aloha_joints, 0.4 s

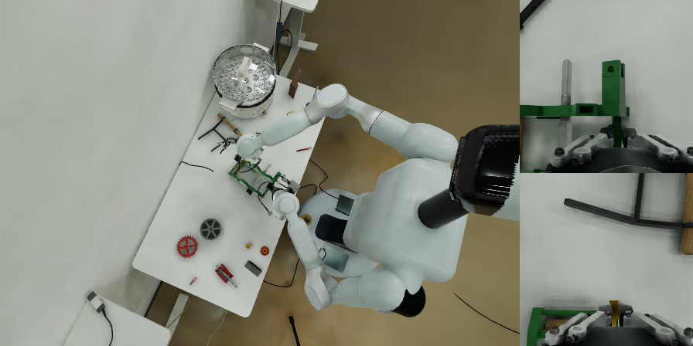R joints 10 71 -64 60 143 -24 63, 631 -111 53, 26 -8 -96, -27 -96 0, 10. L joints 46 -73 12 -100 58 25 70, 437 -35 34, 32 -34 -89, -88 24 -41, 10. Camera 390 213 1336, 9 -21 -97, -93 -37 0
[0.807, -1.277, 0.215, -1.753, 1.014, 0.439, 1.228, 0.12, 0.183, 1.242, -1.122, 1.044, 2.499, -0.415, 1.095, 0.11]

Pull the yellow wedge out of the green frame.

[0.807, -1.277, 0.215, -1.753, 1.014, 0.439, 1.228, 0.00, 0.185, 1.244, -1.121, 1.033, 2.497, -0.417, 1.090, 0.00]
